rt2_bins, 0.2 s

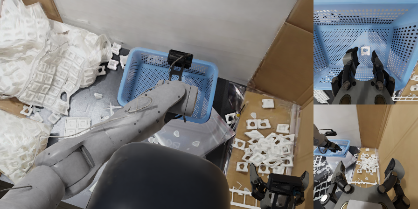R 354 -238 221, 95 16 -25, 17 -99 -1, 121. L 524 58 28, 38 5 -93, 10 -100 -1, 36. Camera 84 -18 1323, 28 9 -95, 31 -95 0

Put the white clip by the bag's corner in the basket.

0 128 128 128 128 128 128 0 128 128 128 128 128 128 177
